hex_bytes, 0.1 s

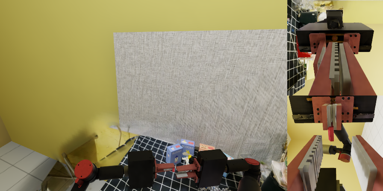R 132 450 354, -99 0 -13, 0 100 -1, 25. L 102 446 373, 99 0 11, 1 -100 0, 1. Base. Camera 663, 0 38 92, 100 0 0

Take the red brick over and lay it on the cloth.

7FC8017EA800800800A088038037E7800800800FFF800800800
